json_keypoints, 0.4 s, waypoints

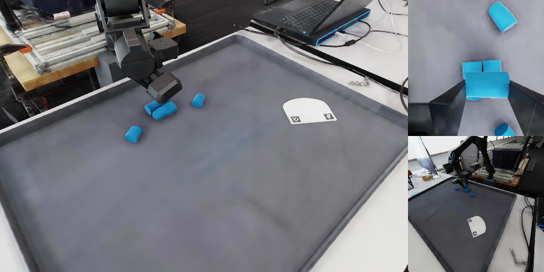R 372 -84 60, 0 31 -95, 100 -5 -1, 45. Camera 842 -363 466, -52 47 -71, 66 75 1
{"arm": {"points": [371.8, -120.7, 174.6, 340.1, -82.3, 60.8, 404.6, -85.5, 60.0]}}

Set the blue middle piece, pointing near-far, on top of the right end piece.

{"arm": {"points": [371.7, -119.9, 159.6, 330.0, -82.1, 45.6, 414.1, -85.4, 44.8]}}
